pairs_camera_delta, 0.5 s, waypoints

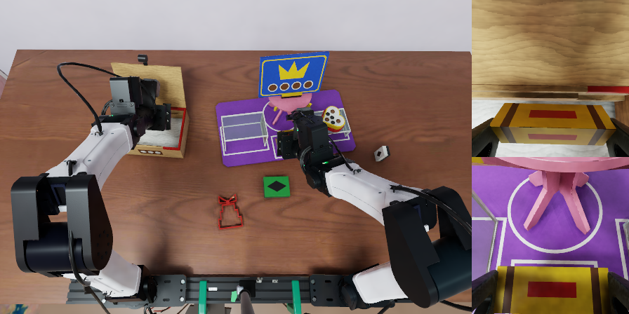R 159 -65 792, -12 -43 90, 99 -12 8, 71. L -225 -125 784, 4 -29 96, 100 8 -2, 71. Camera 793, 1 -35 -94

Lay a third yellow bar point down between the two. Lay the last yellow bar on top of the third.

R: position x=+2 y=+14 z=+16 rotation rx=-1.3 ry=+0.9 rz=-0.3 grip=-41 | L: position x=+0 y=-1 z=+0 rotation rx=+0.3 ry=-0.3 rz=+0.3 grip=-41
